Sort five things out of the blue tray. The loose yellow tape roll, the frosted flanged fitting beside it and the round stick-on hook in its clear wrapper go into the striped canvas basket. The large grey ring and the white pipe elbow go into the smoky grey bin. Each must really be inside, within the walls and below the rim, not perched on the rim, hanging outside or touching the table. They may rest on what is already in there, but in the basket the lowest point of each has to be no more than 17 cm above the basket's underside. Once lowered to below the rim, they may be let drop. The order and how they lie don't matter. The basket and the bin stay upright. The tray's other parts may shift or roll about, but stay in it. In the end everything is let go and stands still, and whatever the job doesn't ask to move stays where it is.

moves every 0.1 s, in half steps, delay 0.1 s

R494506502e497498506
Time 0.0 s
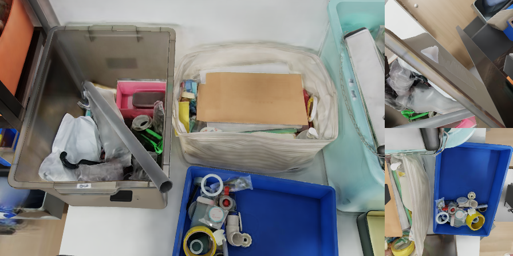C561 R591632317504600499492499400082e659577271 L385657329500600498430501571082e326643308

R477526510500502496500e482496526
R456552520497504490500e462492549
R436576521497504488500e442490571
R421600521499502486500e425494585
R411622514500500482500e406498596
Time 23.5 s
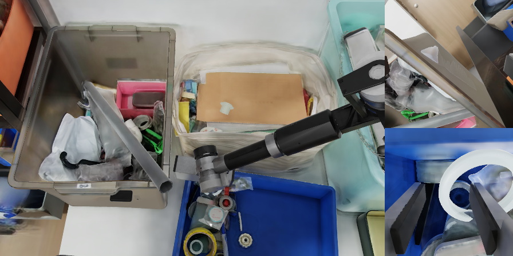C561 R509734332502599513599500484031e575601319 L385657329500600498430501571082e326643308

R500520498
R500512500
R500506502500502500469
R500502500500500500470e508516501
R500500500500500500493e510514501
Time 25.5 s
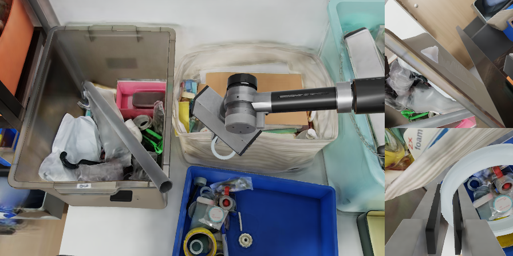C561 R513685345491598515571517432007e601581312 L385657329500600498430501571082e326643308

R435422536501532512494
R429426534501532512494
R424430532501532512494
R422436531501532512494
R422440529501532512494
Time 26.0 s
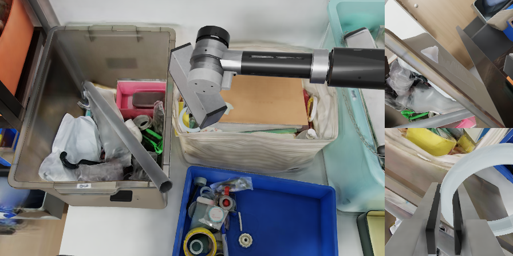C561 R495665355485597520543524413007e589574311 L385657329500600498430501571082e326643308

R438454521501524508494
R451466516501516506494
R474484506500508504494
R494496501
hold
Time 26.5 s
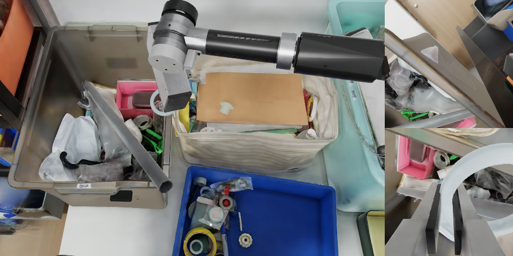C561 R482655360482596523527527407007e577573311 L385657329500600498430501571082e326643308

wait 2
R489508511500504502494e491516507
R461532541501516508494e468554521
R435564568501528512494e442596531
R424592575499534514494e426624528
R431606564497536514494e423628517
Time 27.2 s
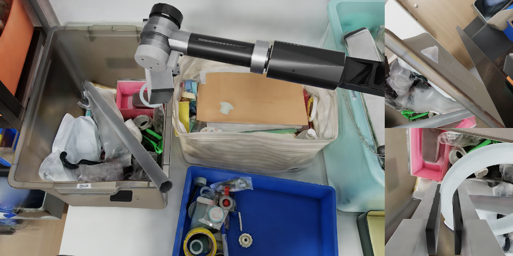C561 R471667374480594529506530405007e569588314 L385657329500600498430501571082e326643308

R450600544495534510494e434610506
R469570519495522506494e456572500
R486530501498506502494e484528499
R498506498
hold
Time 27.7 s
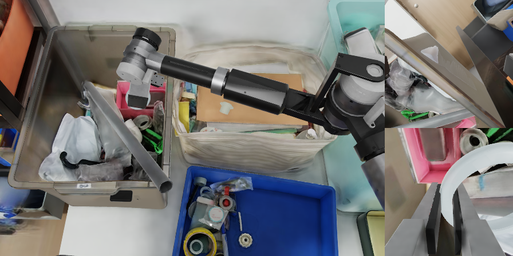C561 R464681381480593530488528405007e558606316 L385657329500600498430501571082e326643308

hold
hold
R500500500500500500530
R500500500500500500530
R500500500500500500510
hold
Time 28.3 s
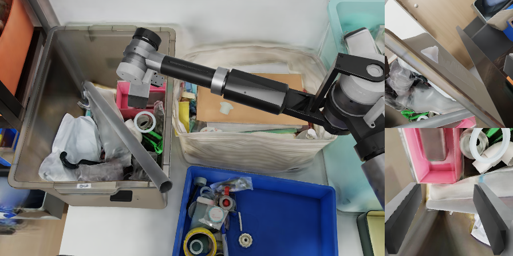C561 R464681381480593530488528405036e558606316 L385657329500600498430501571082e326643308

hold
hold
R502474496
R505446492
R531430481
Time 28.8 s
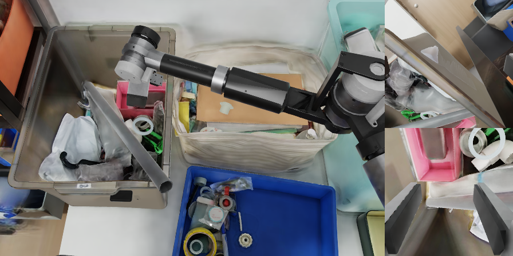C561 R464678380480593530489529405036e560603316 L385657329500600498430501571082e326643308

R554426469
R571430466500502500521
R581436463500500500521
R585438465e598468500
R585438465e596470494
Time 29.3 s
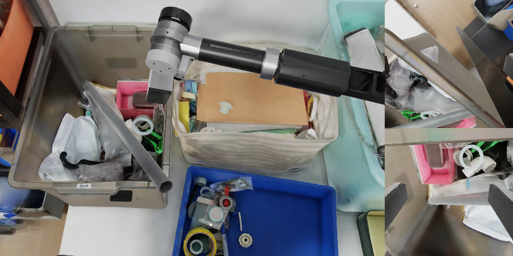C561 R483658368480593530489528405057e582590316 L385657329500600498430501571082e326643308

R583438463
R585438465
R583440465
R581440465
R566450474
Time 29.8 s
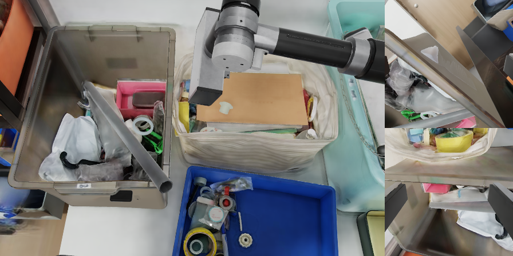C561 R503644358480593529489528405057e602582313 L385657329500600498430501571082e326643308

R551462482
R525482492
R506494499
hold
hold
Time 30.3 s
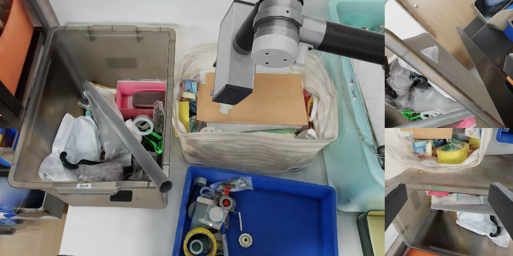C561 R512637355480593530488528405057e612579309 L385657329500600498430501571082e326643308

R498512500500498500500e498502500
R488540499504490496500e492504505
R480576496507478489500e483506507
R475612486509466487500e477508510
R474640472509458485500e473510512
R482660457508450481500e465510513
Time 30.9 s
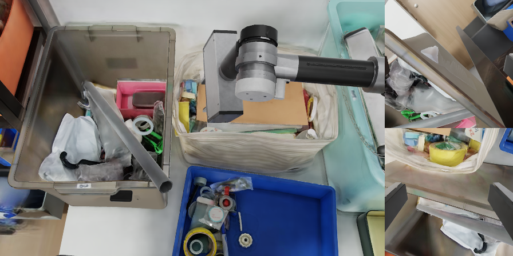C561 R505660353480593532514535407057e607580311 L385657329500600498430501571082e326643308

R493672440506442479500e461510513
R505674421502438480500e459510513
R522668404500436482500e459508512
R537656392497436484500e461506509
R551636389491440485500e463506509
